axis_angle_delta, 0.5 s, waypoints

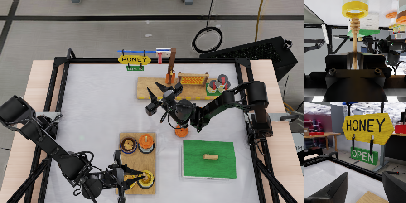R 150 -2 153, 77 64 0, 64 -77 0, 39. L -204 37 167, 16 -95 -26, 99 16 0, 7. Camera -314 8 1000, 43 -1 -90, 0 -100 1

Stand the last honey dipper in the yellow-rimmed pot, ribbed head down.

right position: 0.0 0.0 0.0; rotation: 0.89 -0.04 0.46 0.1; gripper: 4.0
left position: 0.0 -0.5 -3.0; rotation: 0.33 0.24 -0.91 0.1; gripper: 0.0
